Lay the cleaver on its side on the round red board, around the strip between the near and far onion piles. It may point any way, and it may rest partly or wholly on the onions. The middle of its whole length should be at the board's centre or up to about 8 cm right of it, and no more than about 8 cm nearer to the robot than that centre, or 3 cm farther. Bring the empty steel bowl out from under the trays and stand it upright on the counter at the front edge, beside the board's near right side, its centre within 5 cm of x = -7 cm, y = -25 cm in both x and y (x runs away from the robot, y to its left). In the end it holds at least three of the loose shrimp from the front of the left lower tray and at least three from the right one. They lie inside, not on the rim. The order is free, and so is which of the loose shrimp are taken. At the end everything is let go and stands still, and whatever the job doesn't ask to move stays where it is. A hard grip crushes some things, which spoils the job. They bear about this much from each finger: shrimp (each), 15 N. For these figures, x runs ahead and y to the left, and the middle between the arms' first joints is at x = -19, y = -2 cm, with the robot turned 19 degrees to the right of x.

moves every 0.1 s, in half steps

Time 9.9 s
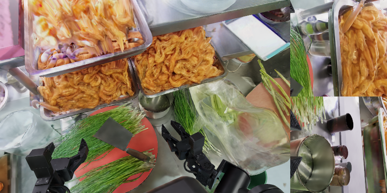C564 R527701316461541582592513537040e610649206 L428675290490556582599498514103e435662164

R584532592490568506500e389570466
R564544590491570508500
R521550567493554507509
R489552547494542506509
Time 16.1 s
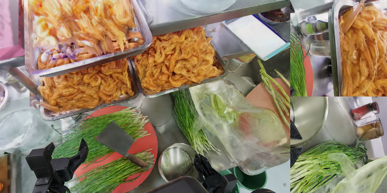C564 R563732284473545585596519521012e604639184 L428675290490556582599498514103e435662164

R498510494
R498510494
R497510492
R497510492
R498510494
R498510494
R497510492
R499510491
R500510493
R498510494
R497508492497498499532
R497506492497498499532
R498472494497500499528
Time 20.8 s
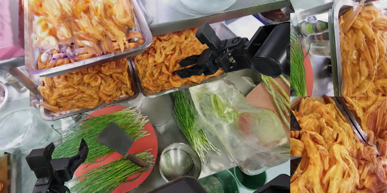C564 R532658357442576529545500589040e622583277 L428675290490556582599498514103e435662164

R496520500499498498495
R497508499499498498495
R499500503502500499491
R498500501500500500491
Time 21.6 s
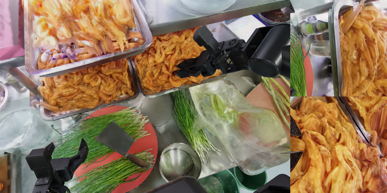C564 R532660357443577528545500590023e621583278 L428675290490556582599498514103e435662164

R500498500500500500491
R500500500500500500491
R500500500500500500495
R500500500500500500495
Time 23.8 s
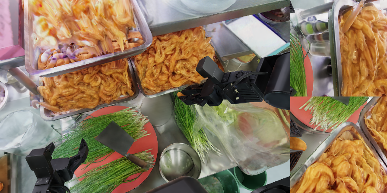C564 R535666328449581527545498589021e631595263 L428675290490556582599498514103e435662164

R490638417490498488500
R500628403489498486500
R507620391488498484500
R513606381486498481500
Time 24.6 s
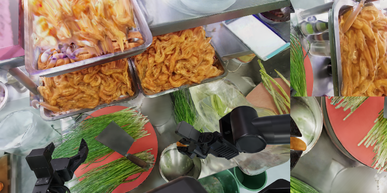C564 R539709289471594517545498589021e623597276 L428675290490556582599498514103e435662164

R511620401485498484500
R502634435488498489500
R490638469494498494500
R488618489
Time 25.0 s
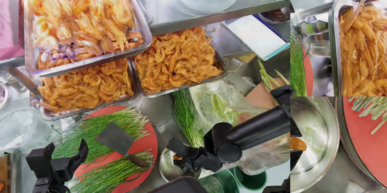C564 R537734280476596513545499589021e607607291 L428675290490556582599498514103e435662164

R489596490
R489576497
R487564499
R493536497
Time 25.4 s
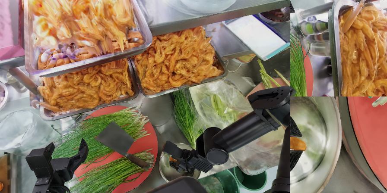C564 R535748280477597512544500590021e599617294 L428675290490556582599498514103e435662164

R498512497e501514494
hold
hold
hold
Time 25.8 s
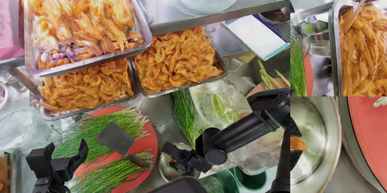C564 R535749280477597512544500590021e599618294 L428675290490556582599498514103e435662164

hold
R501500497500502500515
R501498497500500500515
R507462496500500500512
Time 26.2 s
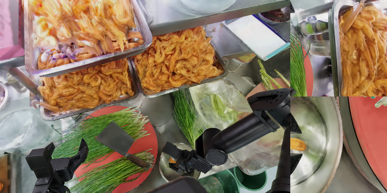C564 R535748280477597512544500590032e600617293 L428675290490556582599498514103e435662164

R513430494500500500505
R518392495
R522370498
R515362524504504507500
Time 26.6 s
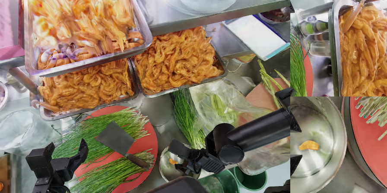C564 R540727278477597510544501590035e613605286 L428675290490556582599498514103e435662164

R507362552507506512500e603444397
R497376585512508516500e590474391
R486390613516510521500
R485402626516510521500
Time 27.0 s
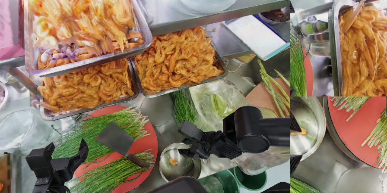C564 R540704292467593516548501588035e629599268 L428675290490556582599498514103e435662164

R485406630517512520500
R493404627516510518500
R499400619513508518500
R508390611513508518500
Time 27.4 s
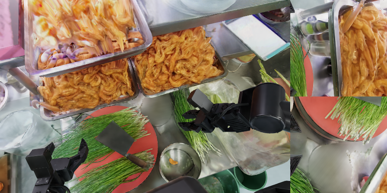C564 R539685315457587526553501585035e632600261 L428675290490556582599498514103e435662164

R515384599511506514500
R527376587511506510500
R535370577510504508500
R537370574508502509500
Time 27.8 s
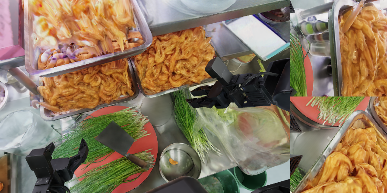C564 R545662330451582530554502584035e633599258 L428675290490556582599498514103e435662164

R539372577510502508500
R539402591510502508500
R535432601509502506500
R529466588505502504500
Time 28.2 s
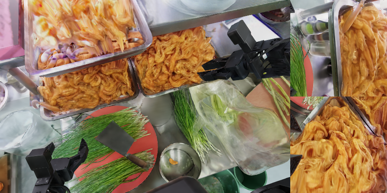C564 R552644349447578535555500584035e632595261 L428675290490556582599498514103e435662164

R521484574502500503500
R512500537
R505504511
hold
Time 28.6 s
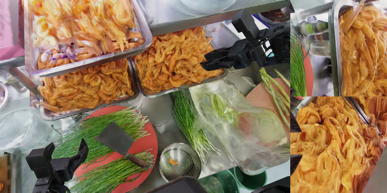C564 R554643356446577535555500584035e630591265 L428675290490556582599498514103e435662164

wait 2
R486524511500506500500
R470546524500512500500
R469560522499512498500
R472560520499512498500
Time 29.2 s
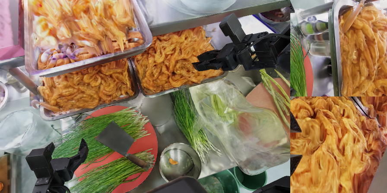C564 R548650360449576540561500579035e628590268 L428675290490556582599498514103e435662164

R482550513497508499500
R488540507
R493534507
R493532504
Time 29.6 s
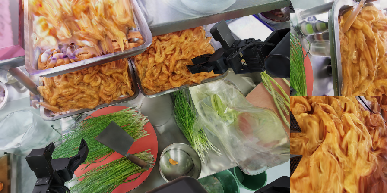C564 R546658362450576540563500578035e626589271 L428675290490556582599498514103e435662164

R498520501500500500495
R502508499500500500495
R502502499500500500491
R500502500500500500491
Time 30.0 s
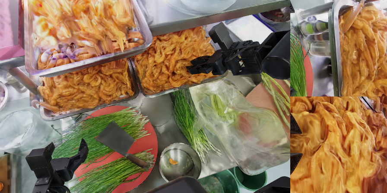C564 R545659363450576540563500578028e626589272 L428675290490556582599498514103e435662164

R500502500500500500491
R500502500500500500491
R500500500502500499491
R500500500502500499491
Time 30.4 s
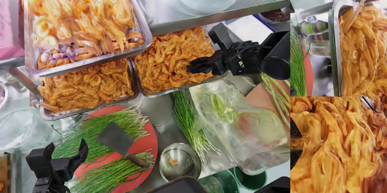C564 R545660363450576541563500578018e626589272 L428675290490556582599498514103e435662164

R500500500500500500491
R500500500500500500492
R500500500500500500495
R500500500500500500495
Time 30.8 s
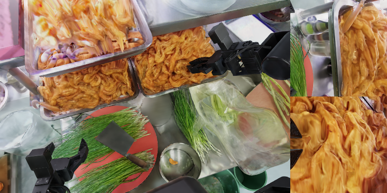C564 R545660363450576541563500578017e626589272 L428675290490556582599498514103e435662164

R500478500500500500506
R502456499
R508436495
R515434486
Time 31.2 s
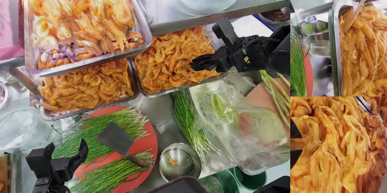C564 R547652361451577540563500578017e627589270 L428675290490556582599498514103e435662164

R522440479
R525446475
R515466486
R502482499
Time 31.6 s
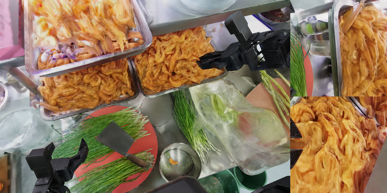C564 R551645357450577540563500578017e630591265 L428675290490556582599498514103e435662164

R500494500
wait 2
R493502467499500498500
R489508434498500497500
R476528406497498495500
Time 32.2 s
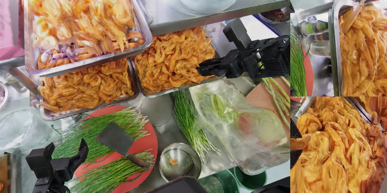C564 R550646348452578540564500577017e632593263 L428675290490556582599498514103e435662164

R470548392496498493500
R464584405494496494500
R462610425494496494500
R465626425491498494500
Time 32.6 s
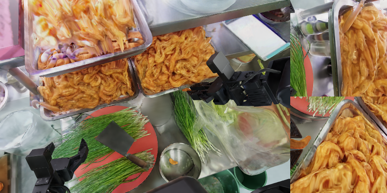C564 R542663332455581538563499578017e633599259 L428675290490556582599498514103e435662164

R467628421490498492500
R473622408486498490500
R479614395485496488500
R486600384487498487500
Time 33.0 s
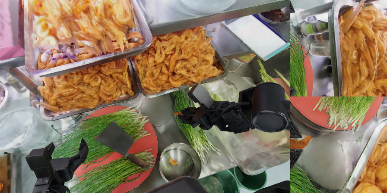C564 R537685315461586533562498578017e632599262 L428675290490556582599498514103e435662164

R492592375486498485500
R493582365483496485500
R499576363482498483500
R501578362482498483500
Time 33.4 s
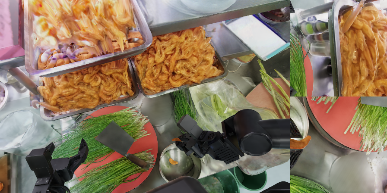C564 R536701291471592526563498578017e627599271 L428675290490556582599498514103e435662164

R502582364482496483500
R498600383483496485500
R493614403485496488500
R492626442490498492500
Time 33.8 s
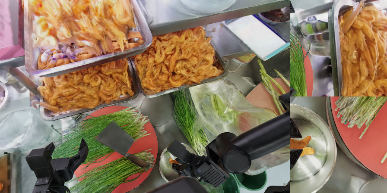C564 R534721273478596518562499579017e612606287 L428675290490556582599498514103e435662164

R487630475492498495500
R488612496
R488588500
R489570502
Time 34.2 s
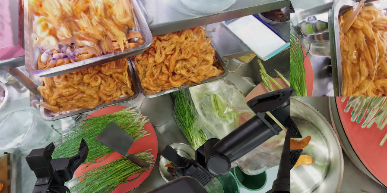C564 R532741272480597515561500579017e600618293 L428675290490556582599498514103e435662164

R489560505
R492534503e490528495
R497510499e503512493
hold
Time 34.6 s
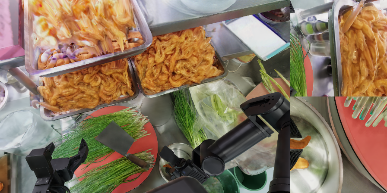C564 R530747273480597515561500579017e597623293 L428675290490556582599498514103e435662164

hold
hold
hold
R502498499502500499523
R500496500500500500523
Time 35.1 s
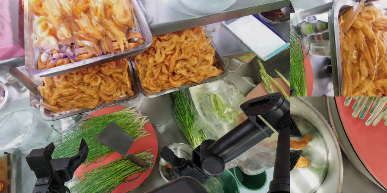C564 R530747273480597516561500579026e598622292 L428675290490556582599498514103e435662164

R506462494498500501518
R514428491500500500507
R518390491
R521368492501500502500
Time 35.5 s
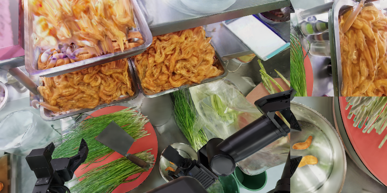C564 R534730270480597514560501580038e606613290 L428675290490556582599498514103e435662164

R509360525505492508500
R501364554507486512500
R486382598512480516500
R473400623514476519500e557460433
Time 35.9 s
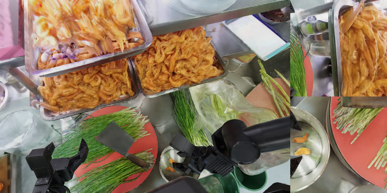C564 R533706279470595513549504587038e622598278 L428675290490556582599498514103e435662164

R469412642516474521500e537478450
R470418644517474523500
R474414639516474518500
R477410628516474514500
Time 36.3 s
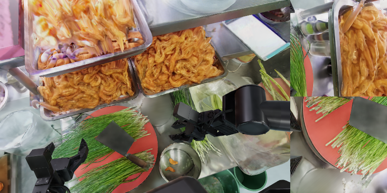C564 R528690305454588512528502596038e626594272 L428675290490556582599498514103e435662164

R475398618521476508500
R474390606524478504500
R473376588526478496500
R475368577530482488500
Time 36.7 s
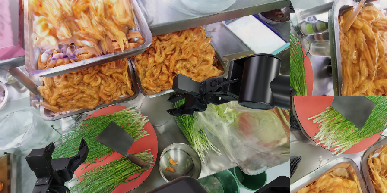C564 R523668324452586517512487598038e623586276 L428675290490556582599498514103e435662164

R466388585532482487500
R464414596530482488500
R470452587524486490500
R472476576519490493500
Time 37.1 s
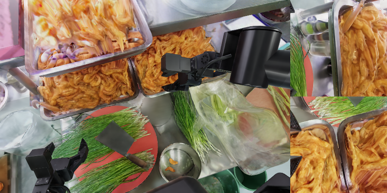C564 R517653342457585529500467595038e614576282 L428675290490556582599498514103e435662164

R484496538507494496500
R496502509
hold
hold
